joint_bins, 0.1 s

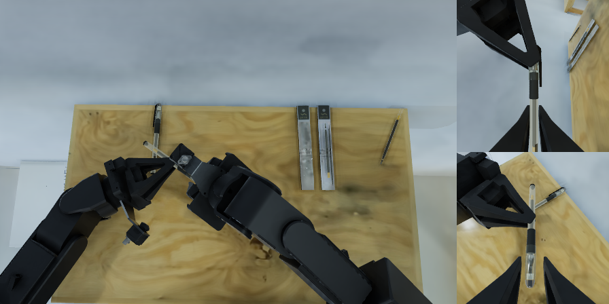R joints -32 21 43 -104 -41 5 75, 427 -16 138, 34 49 -80, 82 -57 0, 25. L joints 19 -24 -39 81 -45 6 37, 454 41 115, 44 -89 13, -15 -22 -96, 10. Camera 312 -73 826, 23 2 -97, 3 -100 -1

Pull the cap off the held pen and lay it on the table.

128 128 128 127 128 128 128 0 128 128 128 128 128 128 128 0
